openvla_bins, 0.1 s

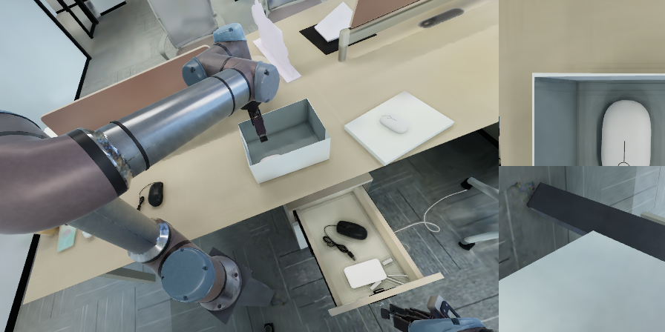R 412 428 664, -57 10 81, -82 -15 -56, 51. L 41 -108 749, 31 70 65, -16 -63 76, 82. Camera 1012, -25 -52 -82

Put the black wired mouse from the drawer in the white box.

126 125 125 128 128 128 198 128 128 128 128 128 128 238
